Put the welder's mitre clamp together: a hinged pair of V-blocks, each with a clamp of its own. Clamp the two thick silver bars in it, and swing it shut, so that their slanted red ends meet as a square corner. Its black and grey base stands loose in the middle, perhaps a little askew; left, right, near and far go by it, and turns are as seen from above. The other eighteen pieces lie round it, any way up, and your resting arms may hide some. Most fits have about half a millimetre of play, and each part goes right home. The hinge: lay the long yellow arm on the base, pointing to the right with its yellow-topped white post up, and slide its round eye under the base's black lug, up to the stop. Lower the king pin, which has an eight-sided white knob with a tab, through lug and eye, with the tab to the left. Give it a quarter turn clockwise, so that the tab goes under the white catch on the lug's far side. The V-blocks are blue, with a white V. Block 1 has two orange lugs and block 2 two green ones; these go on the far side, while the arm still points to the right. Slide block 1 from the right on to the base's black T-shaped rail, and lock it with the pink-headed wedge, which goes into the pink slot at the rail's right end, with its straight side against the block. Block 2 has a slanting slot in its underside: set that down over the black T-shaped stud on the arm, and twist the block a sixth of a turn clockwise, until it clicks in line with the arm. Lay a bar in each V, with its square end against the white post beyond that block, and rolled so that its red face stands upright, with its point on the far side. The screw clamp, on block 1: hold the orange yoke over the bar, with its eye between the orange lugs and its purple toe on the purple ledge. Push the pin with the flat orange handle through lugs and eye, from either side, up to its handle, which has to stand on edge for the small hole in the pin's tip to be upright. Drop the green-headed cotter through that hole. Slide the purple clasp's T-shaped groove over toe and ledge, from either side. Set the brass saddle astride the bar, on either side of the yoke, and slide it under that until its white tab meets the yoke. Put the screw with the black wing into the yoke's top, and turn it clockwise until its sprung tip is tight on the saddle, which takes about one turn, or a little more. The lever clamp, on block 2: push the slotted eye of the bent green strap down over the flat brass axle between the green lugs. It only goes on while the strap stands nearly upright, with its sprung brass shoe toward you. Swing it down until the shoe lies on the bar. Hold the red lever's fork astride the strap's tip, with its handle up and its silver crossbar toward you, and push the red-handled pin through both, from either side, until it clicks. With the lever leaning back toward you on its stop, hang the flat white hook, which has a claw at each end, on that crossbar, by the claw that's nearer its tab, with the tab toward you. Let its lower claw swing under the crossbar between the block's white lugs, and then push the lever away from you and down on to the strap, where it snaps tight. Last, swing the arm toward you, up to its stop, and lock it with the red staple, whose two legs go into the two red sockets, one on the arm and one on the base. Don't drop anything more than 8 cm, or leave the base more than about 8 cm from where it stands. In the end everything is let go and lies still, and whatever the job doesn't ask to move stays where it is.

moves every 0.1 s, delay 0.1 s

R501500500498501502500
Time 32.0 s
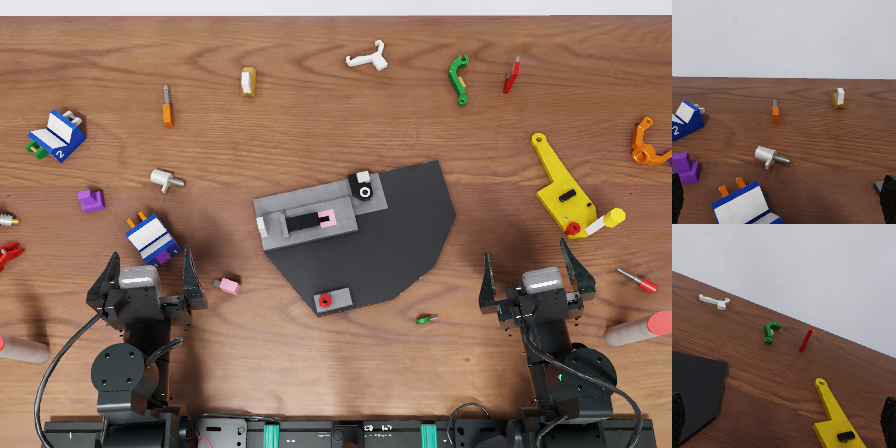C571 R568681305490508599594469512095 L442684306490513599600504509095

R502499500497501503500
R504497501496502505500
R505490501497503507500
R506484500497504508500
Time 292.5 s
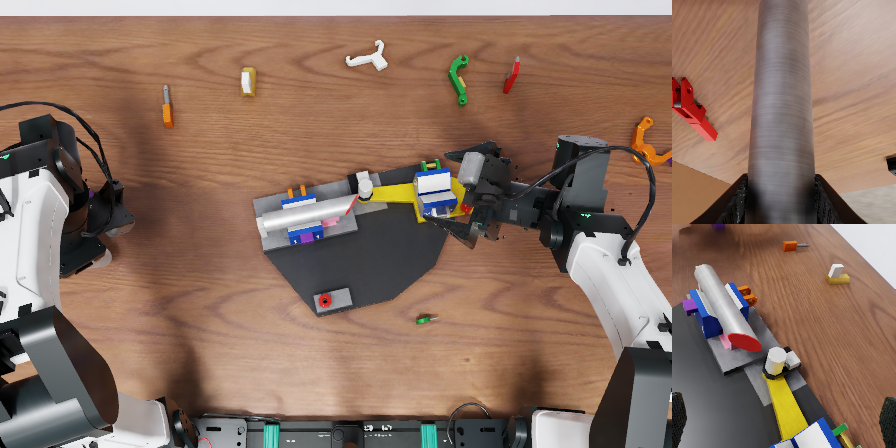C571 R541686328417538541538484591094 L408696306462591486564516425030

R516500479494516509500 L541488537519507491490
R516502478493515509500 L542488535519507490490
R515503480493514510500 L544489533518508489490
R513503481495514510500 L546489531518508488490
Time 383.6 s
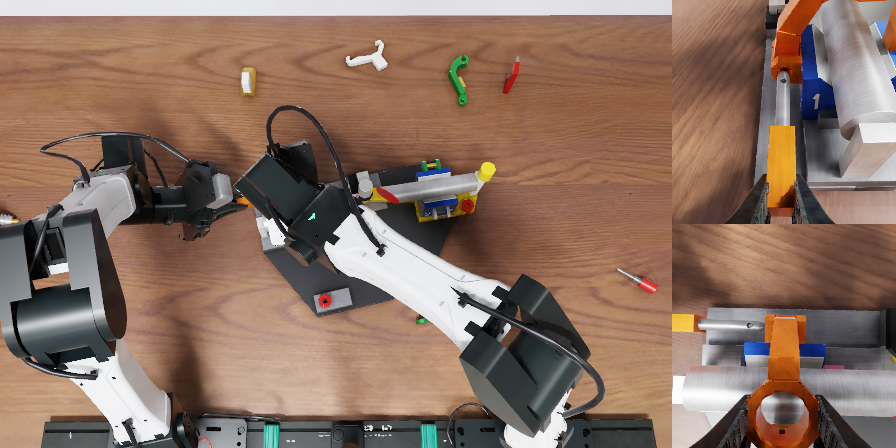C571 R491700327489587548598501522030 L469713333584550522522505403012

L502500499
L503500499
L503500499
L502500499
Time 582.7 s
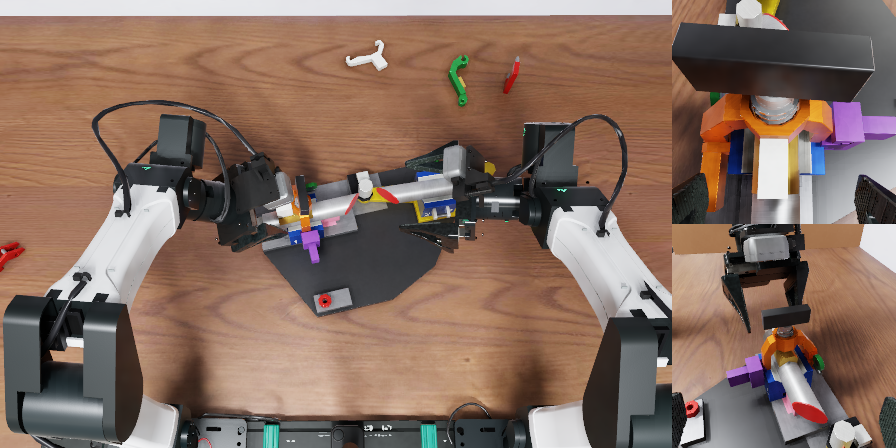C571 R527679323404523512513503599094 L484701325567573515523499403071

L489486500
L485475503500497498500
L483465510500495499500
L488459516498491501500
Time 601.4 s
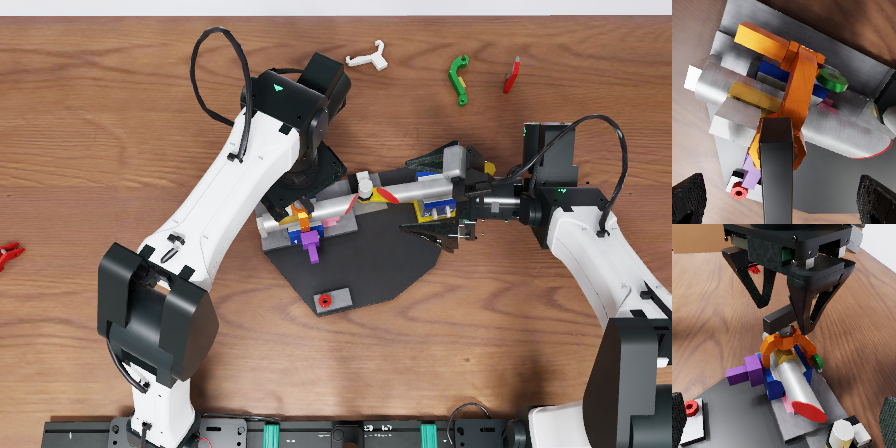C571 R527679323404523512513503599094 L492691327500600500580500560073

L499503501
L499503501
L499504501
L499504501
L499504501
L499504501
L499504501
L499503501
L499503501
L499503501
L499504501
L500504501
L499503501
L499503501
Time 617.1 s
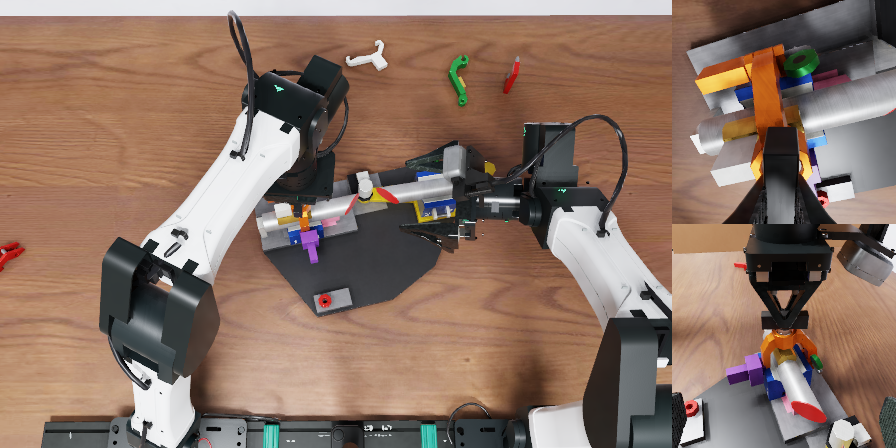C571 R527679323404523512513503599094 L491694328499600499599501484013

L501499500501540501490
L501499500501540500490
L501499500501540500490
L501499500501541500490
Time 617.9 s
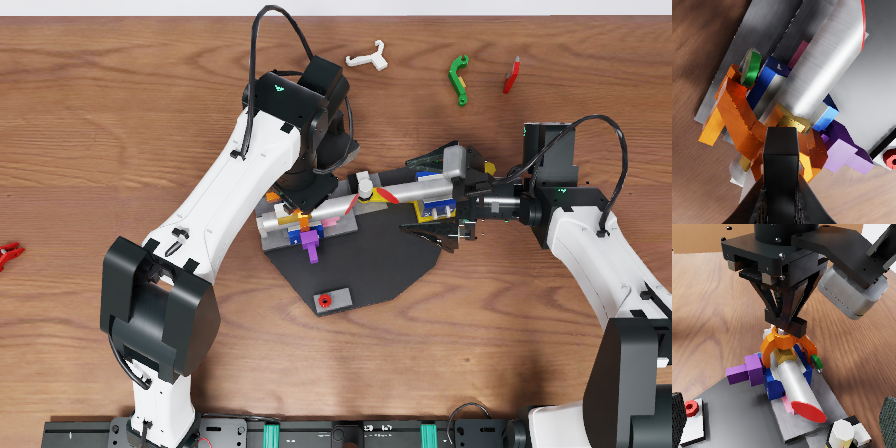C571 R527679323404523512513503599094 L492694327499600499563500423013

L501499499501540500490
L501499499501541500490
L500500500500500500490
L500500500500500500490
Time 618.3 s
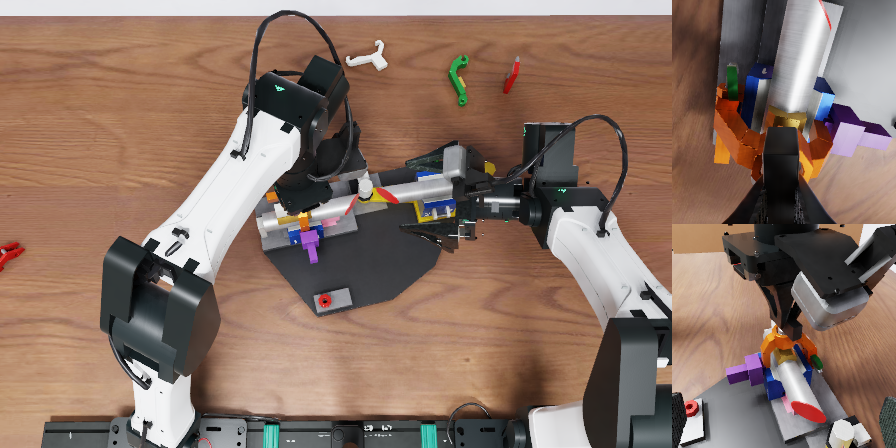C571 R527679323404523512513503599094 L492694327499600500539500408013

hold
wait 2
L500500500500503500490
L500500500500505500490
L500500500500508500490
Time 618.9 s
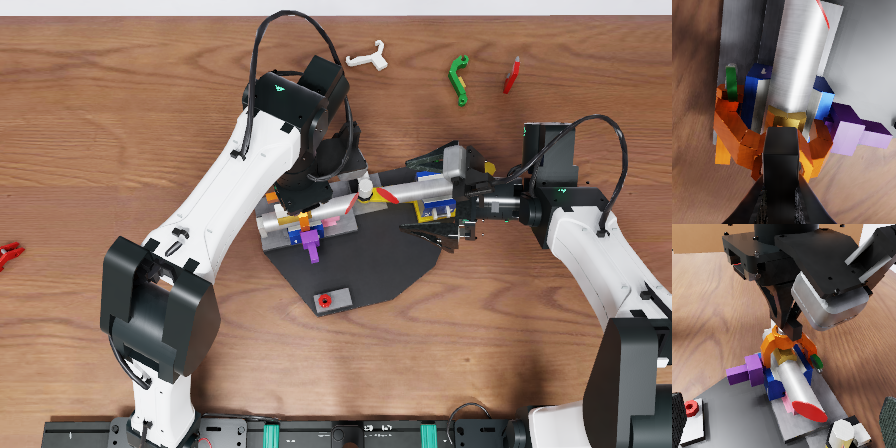C571 R527679323404523512513503599094 L492694327499600500541500409013

L500500500500510500490
L500500500500511500490
L500500500500512500490
L500500500500510500490
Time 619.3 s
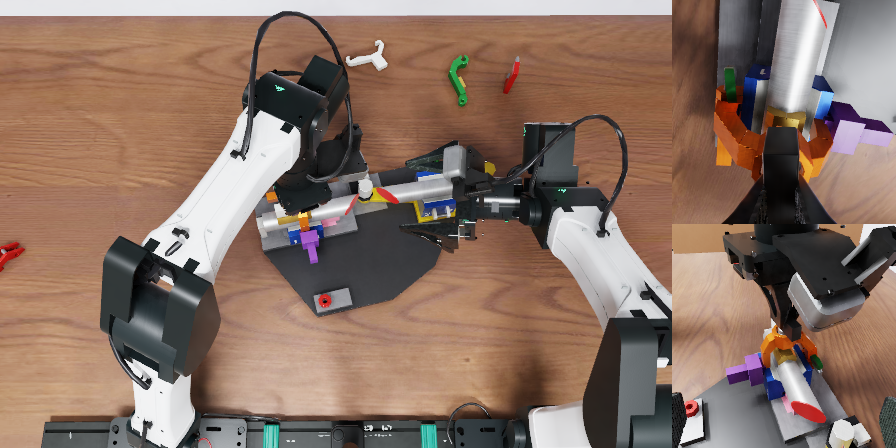C571 R527679323404523512513503599094 L492694327499600500536500407013

L500500500500508500490
L500500500500506500490
L500500500500505500490
L500500500500505500490
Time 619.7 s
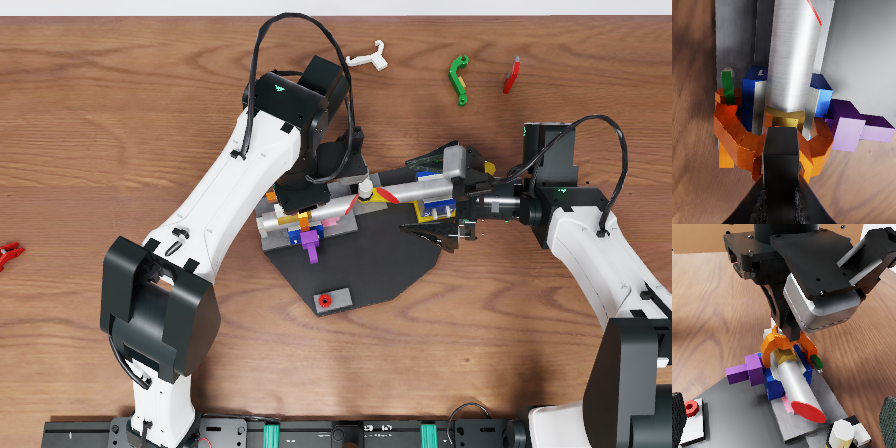C571 R527679323404523512513503599094 L492694327499600499532500405013

L500500500500504500490
hold
hold
hold
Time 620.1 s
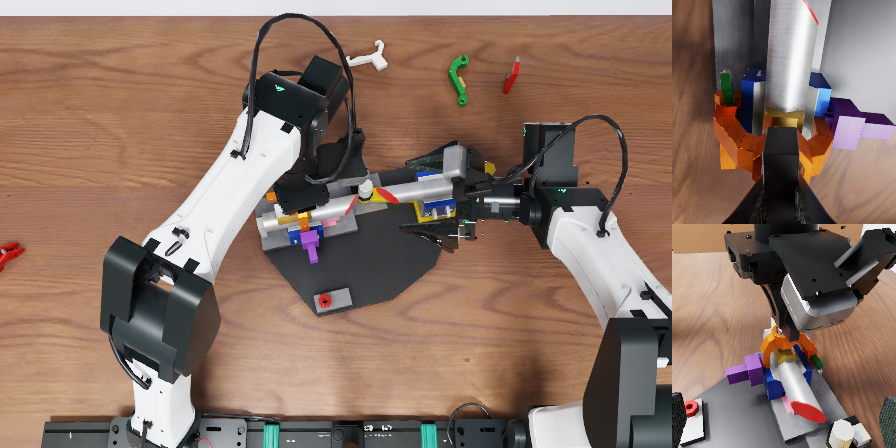C571 R527679323404523512513503599094 L492694327499600499530500405013

L500500500500499500490
L500500500500496500490
L500500500500496500528
L500500500500496500528
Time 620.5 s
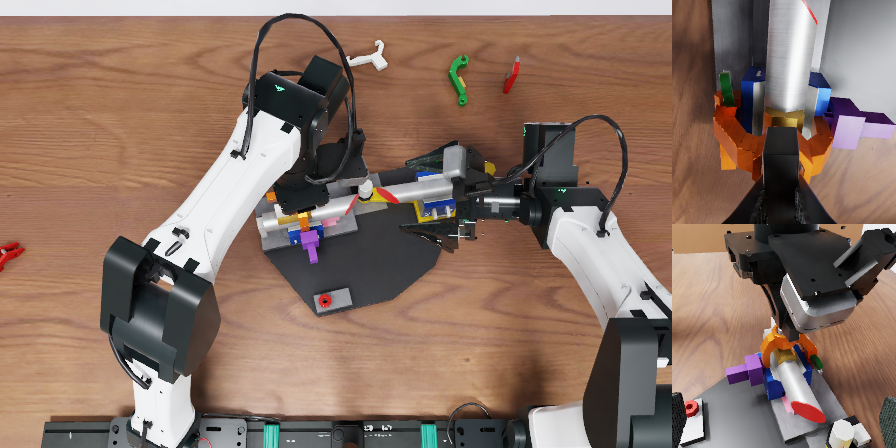C571 R527679323404523512513503599094 L492694327499600499530500404020

L500499500500496500520
L500500500500496500500
L501500500500497500500
L500499500500497500500
R501501506498501498500 L500499500500496500500
R502503512497503496500 L500500501500496500500
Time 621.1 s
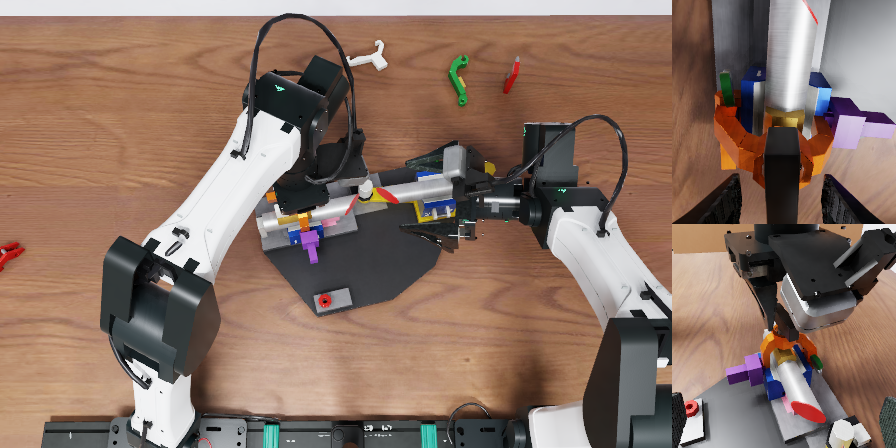C571 R527680323404524512513504599094 L492694327499600499530500404039

R504504522497505494500 L501500501501497500500
R505508530495507492500 L501499501501496500500
R508514538491510490500 L500500500500496500500
R510518544489513487500 L500500500500496500500
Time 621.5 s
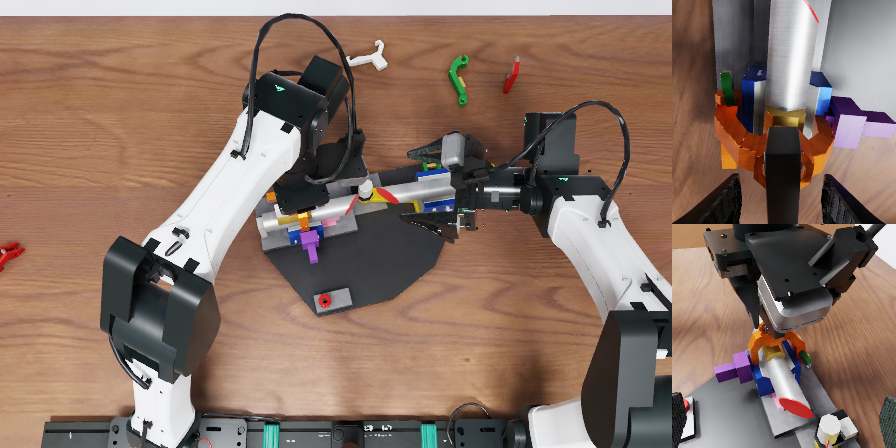C571 R528680329405529515518506598094 L491694327499600500530500405039

R513519548488515486500 L500500500500496500500
R516520549488517485500 L500499500500496500500
R514518539490514488500 L500500500500496500500
R517519538490516487500 L501492500500496500500
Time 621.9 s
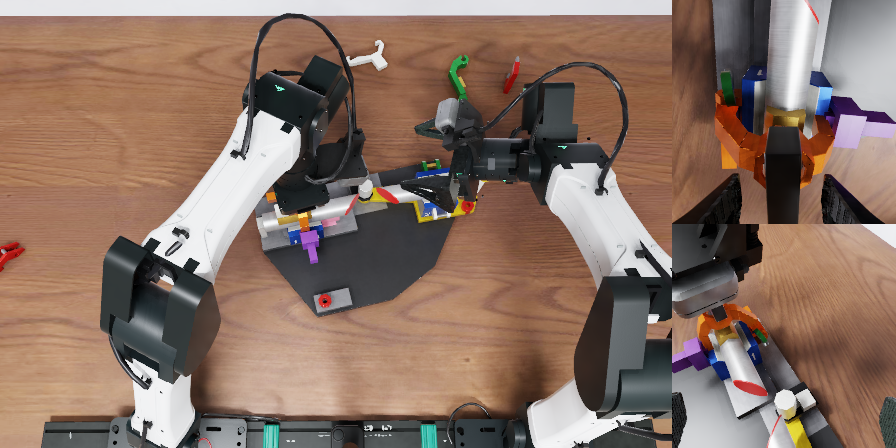C571 R532683342412542523531512594094 L491694327499600500530500405039

R519520540489517487500 L501485500500496500500
R517517535491515489500 L501485502501496499500
R520518536490516488493 L507481505502497497500
R522520538489517487493 L511476506501497496500
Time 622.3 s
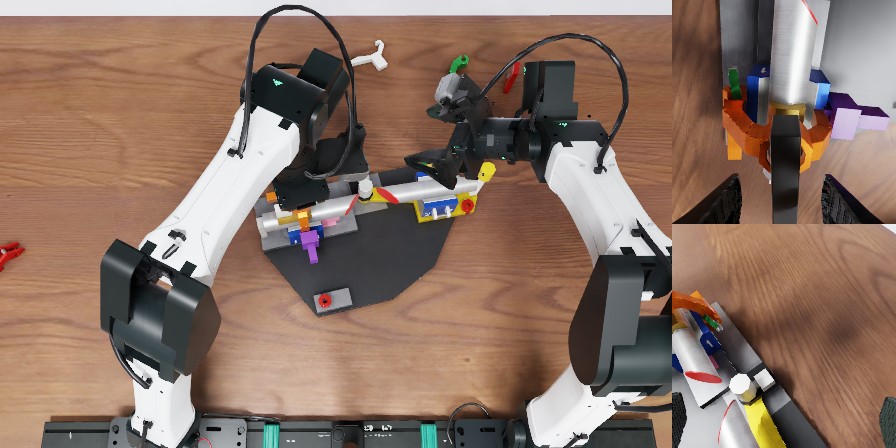C571 R536687351421553530544516588091 L492690328499600500530500405039

R519517534492515489500 L512478506501497495500
R520518533493515489488 L524489509502499490500
R522519532492516489488 L535498511501500486500
R522518533492516490495 L540501510500501485500
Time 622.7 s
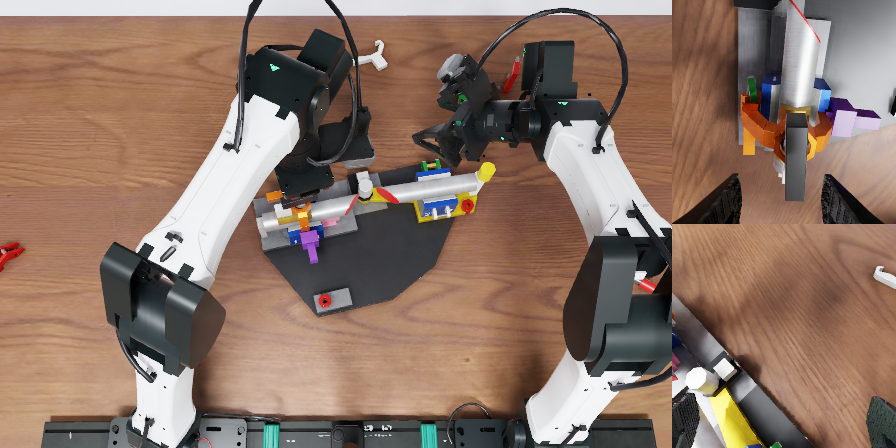C571 R540690360431563536557516581076 L496684331505600503529501404039

R523520532492516490488 L544509510501502483515
R524521533492517490488 L545515508501503482515
R524522534493517489494 L544522504499503483507
R525523534493518489488 L541531496496504484512
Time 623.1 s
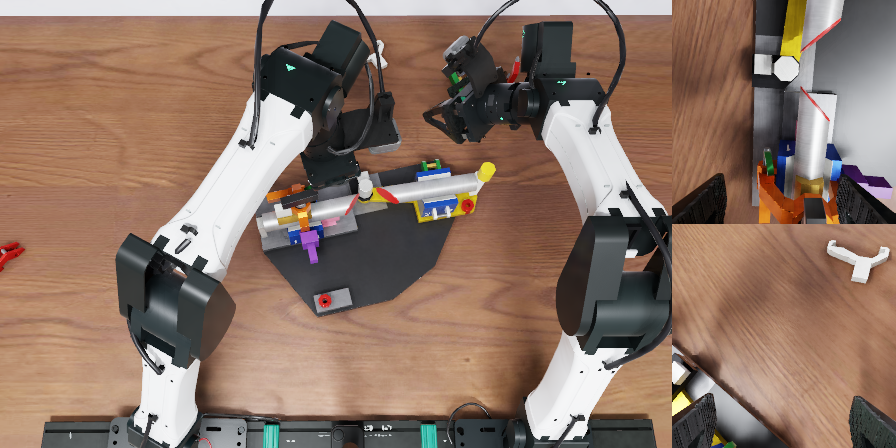C571 R546694369442571540568516571065 L509687338522597510526504403054

R526525533493518489488 L540536494495505484512
R526525533493518489494 L537536491494505485506
R527528534494519489491 L533531489494505486500
R528531535494519488491 L529525487495505487500
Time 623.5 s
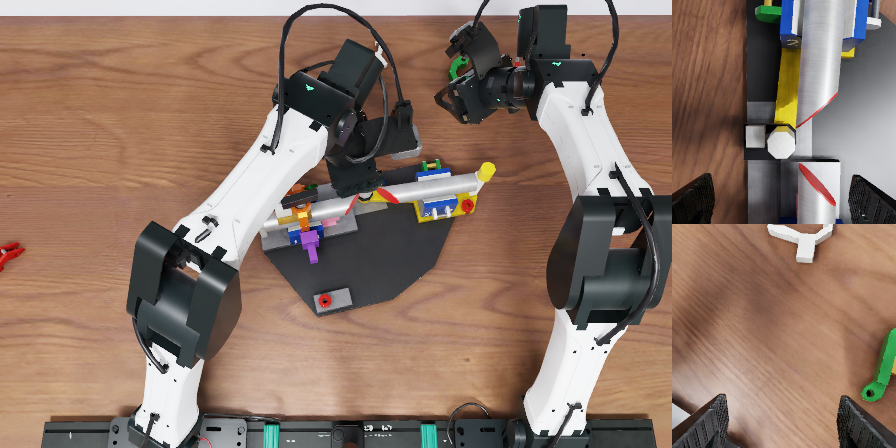C571 R552699378455578544579513559049 L520697340537592510521503402065

R526531532494518489495 L524520487495504489500
R523530528495516490500 L519515487495503491500
R520527523496514491500 L516511488495503493500
R516523519497512493500 L513509489495502495500
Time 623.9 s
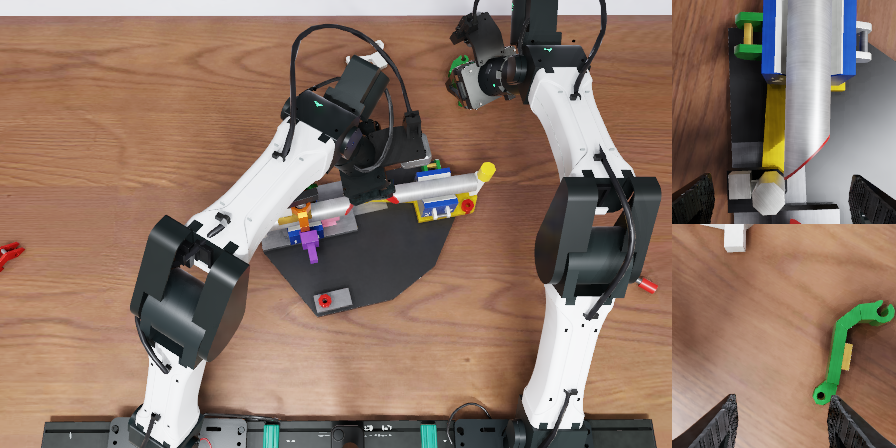C571 R558706386468583546588508547044 L525701339545589509517501401065

R514521516498511494500 L511508490495502495500
R511519513498509494500 L510509491495502496500
R508516510498507495500 L508509491495501497500
R507514510499506496500 L507509492496501497500
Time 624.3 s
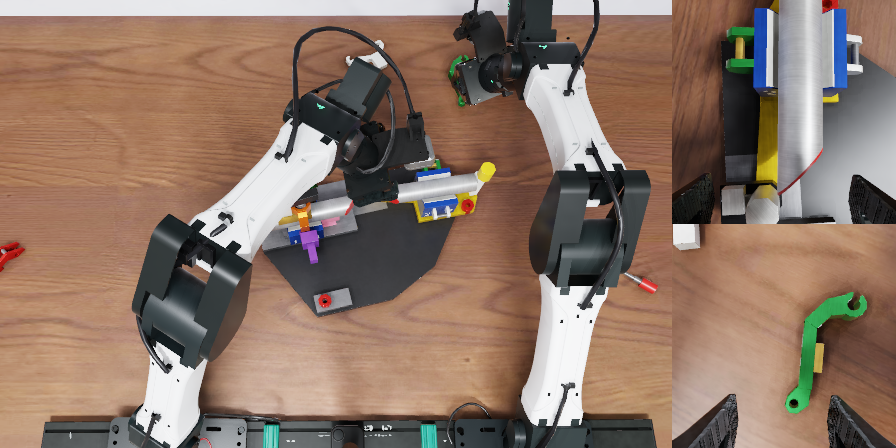C571 R561710390475585547591505541044 L526701338548588507516500401065

R506514509498505496500 L506507492496500498500
R506516509498505496500 L505507491496500498500
R506517509498505496500 L505507491496500498500
R506518508498506496500 L505506491496501498500
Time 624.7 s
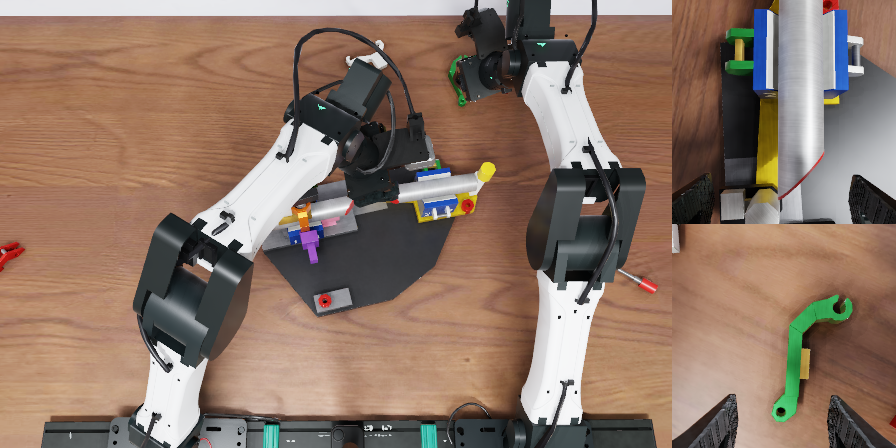C571 R562711392477585547592504538044 L527702338548587508516500401065

R505515507498505496500 L505505491496501498500
R504513505498504497500 L506505492496500498500
R504511504499503497500 L506505492496500498500
R503510503499502497500 L505505492496500498500
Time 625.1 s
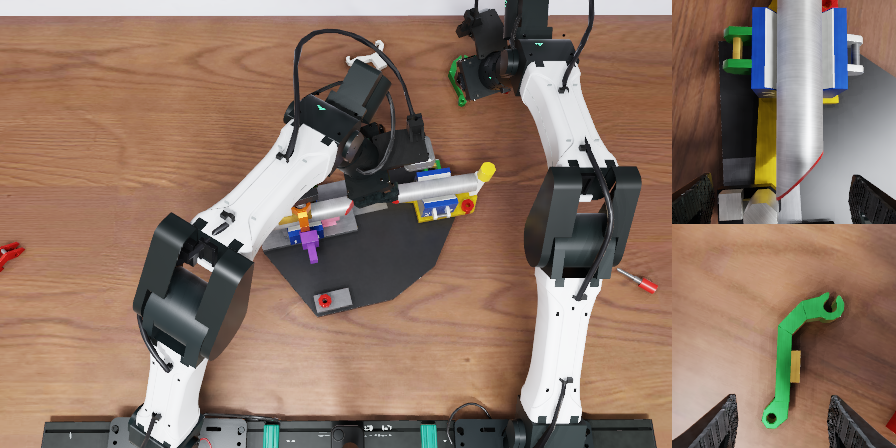C571 R563712392479586547593503536044 L527702338548587507516500401065

R502511503499502497500 L505505492496501498500
R502510503499502497500 L505505492496500498500
R502511503499502497500 L505504492496500498500
R502510503499502498500 L505505492496500498500
R502511503499502498500 L505505492496500498500
R502510503499502498500 L505505492496500498500
R502511503499502498500 L505505492496500498500
R502510503499502498500 L505505492496500498500
R501511503499502498500 L505504493497500499500
R501511503499502498500 L503503495
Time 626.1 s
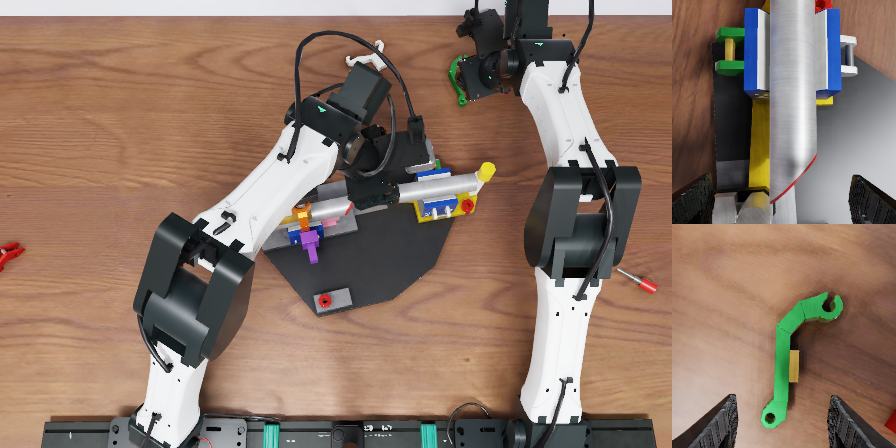C571 R563712392480586547593503536044 L527702337549587505515498401065

R501511503499502498500 L502502498
R501510503499502498500 L500502499
R501510503499502498500
R502509503499502498500
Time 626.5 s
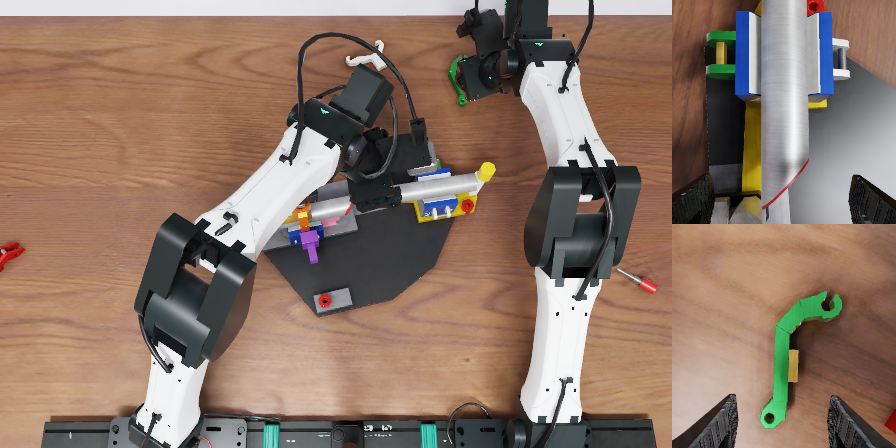C571 R563713392480586547594503535044 L528702336549587505514497401065

R502508503
R502507503
R502507503
R502507503
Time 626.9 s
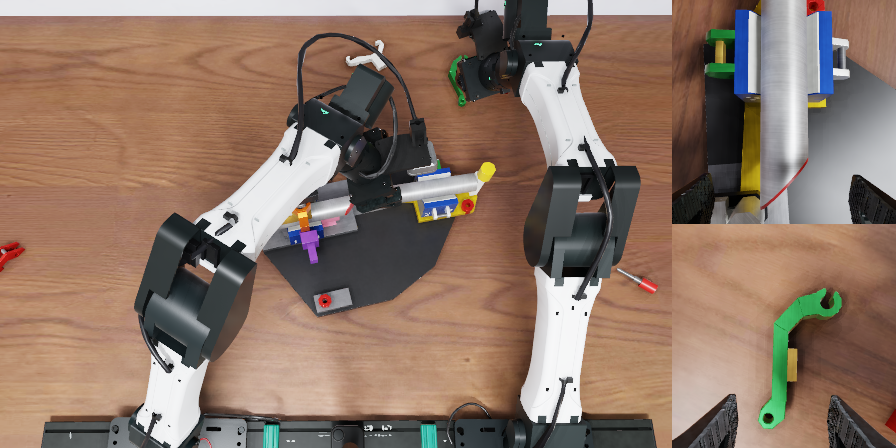C571 R563713392480586547594503535044 L528703336549587505515497401065

R501507503
R501507503
R502507503
R500512505
R498517508
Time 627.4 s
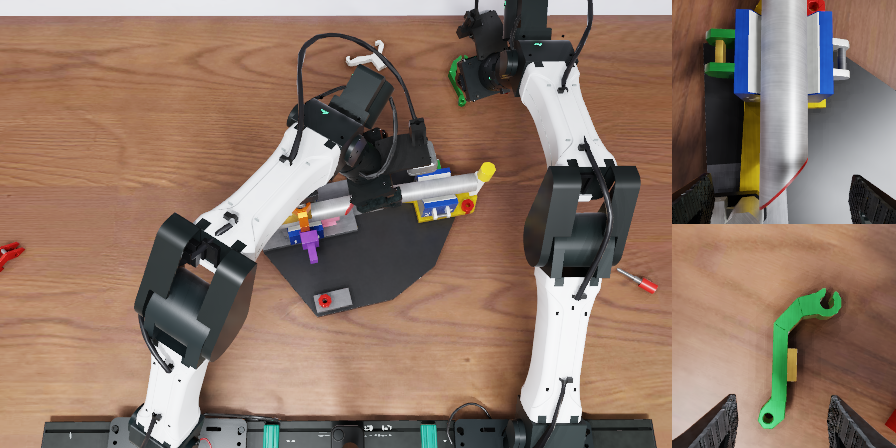C571 R563714393480586547594502534044 L528703336549587505515497401065

R497520508500500498500
R495519508
R494512506
R494509507
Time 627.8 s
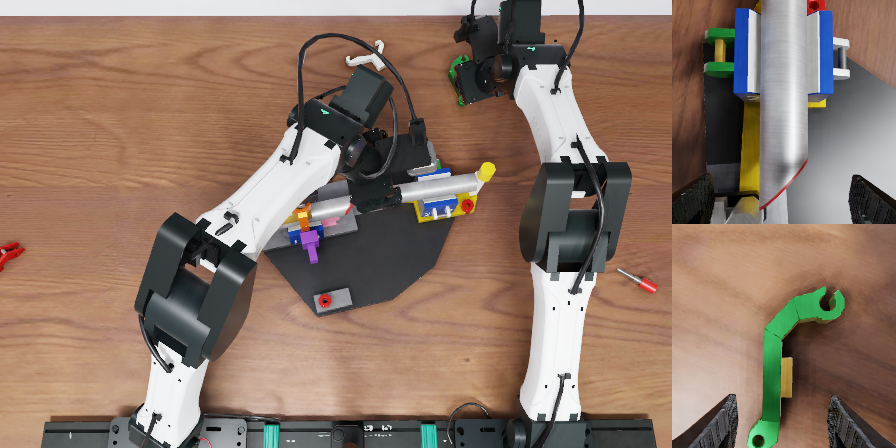C571 R563720394481587546594502534044 L528703336549587505515496401065

R495508508
R496507507
R496509505
R496510506
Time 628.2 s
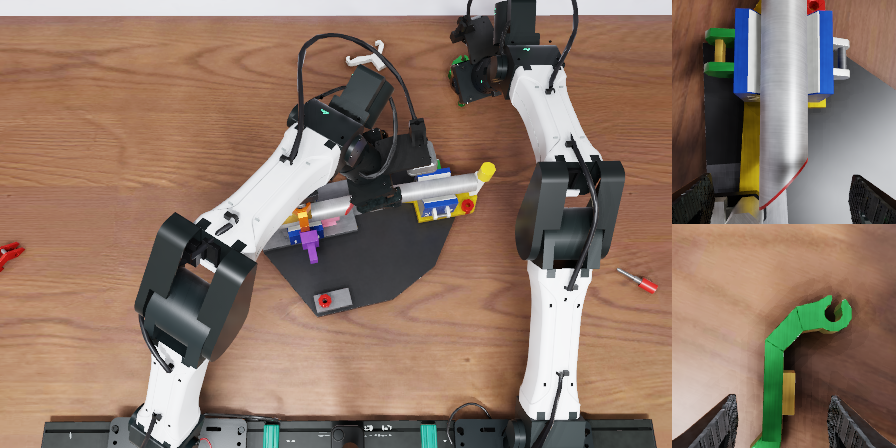C571 R562721396481587547594502534044 L528703336549587505515496401065

R496508506
R496509506
R496509505
R496507504
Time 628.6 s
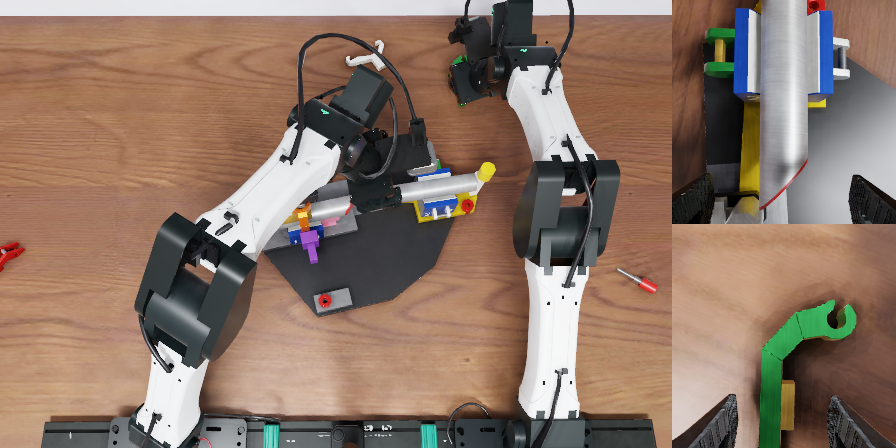C571 R562723397481586547594502535044 L528703336549587505515496401065

R496505503
R497503503
R497502503
R497503502
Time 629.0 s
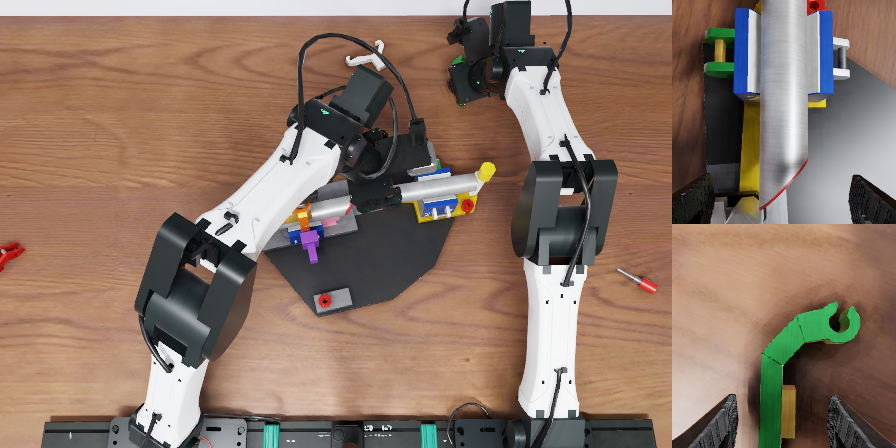C571 R562724397481586547594502535044 L528703336549587505515496401065

R497503502
R498503502
R497503502
R497503502
R497503502
R497503502
R497503502
R497503502
R497503502
R498503502
R499503501
hold
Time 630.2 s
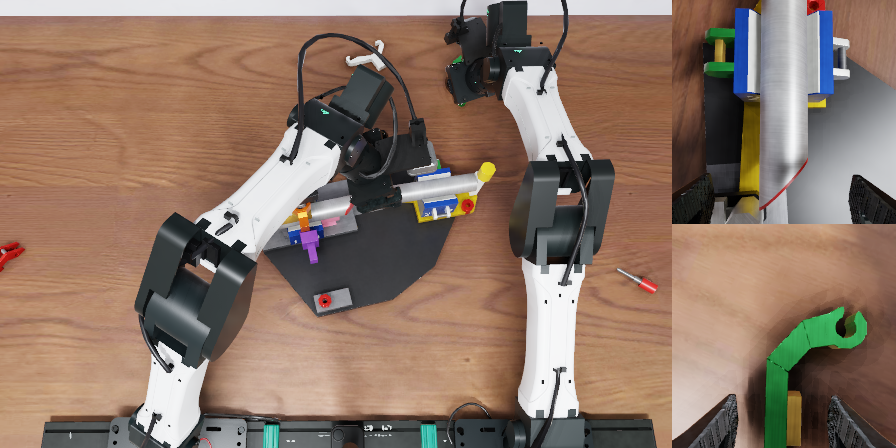C571 R561724397482586547594501535044 L528703336549587505515496401065

hold
hold
hold
R501500500500500500460
R500500500500500500460
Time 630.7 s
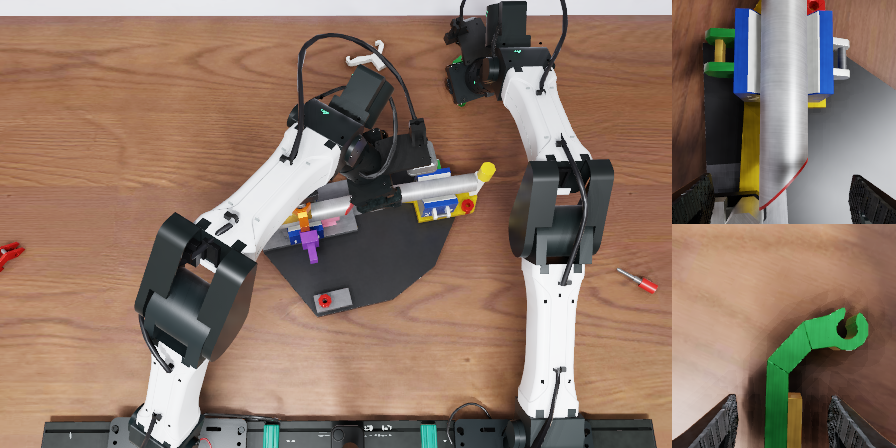C571 R561724398482586547594501535021 L528703336549587505515496401065

R500500500500500500479
R501501499499500500489
R501501499500500500489
R501501499500500500489
